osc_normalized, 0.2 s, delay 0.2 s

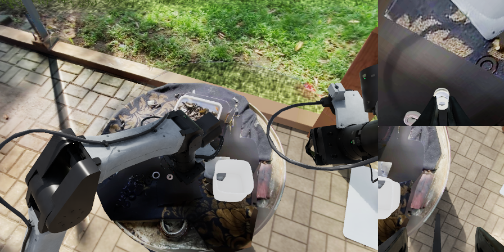R 280 -282 258, 41 5 -91, 16 -99 2, 59. L 292 11 24, -1 1 -100, -72 -70 0, 11. Camera 19 -24 696, 55 4 -83, 8 -100 0

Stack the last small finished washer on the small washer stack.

[0.000, 0.000, 0.000, 0.000, 0.000, 0.000, -0.22, 0.000, 0.000, -0.005, 0.000, 0.000, 0.000, 0.45]
